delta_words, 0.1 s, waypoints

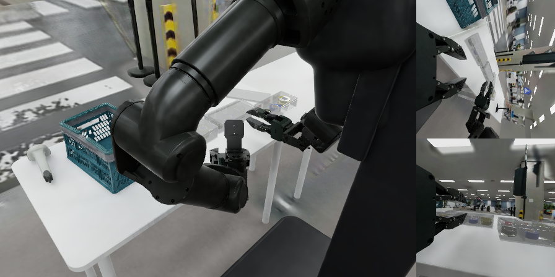R 168 626 1045, -70 4 71, 7 100 1, 29. L 63 588 759, -1 39 92, 100 -1 1, 60. Camera 709, 0 58 82, 100 0 0

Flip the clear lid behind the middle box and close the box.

R left 10 down 18 away 11 cw 2 tipleft 1 open 1 L right 0 open 1
